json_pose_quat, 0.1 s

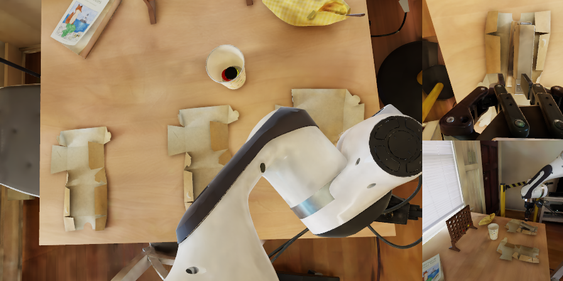R 508 -275 90, 1 10 -100, 5 99 10, 31. Camera 459 -200 848, 12 24 -96, 2 -97 -24
{"arm": {"position": [0.508, -0.275, 0.090], "rotation": [0.005, 0.023, 0.999, 0.049], "gripper": 0.031}}

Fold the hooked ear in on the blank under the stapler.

{"arm": {"position": [0.519, -0.317, 0.080], "rotation": [0.001, 0.020, 0.992, 0.125], "gripper": 0.009}}
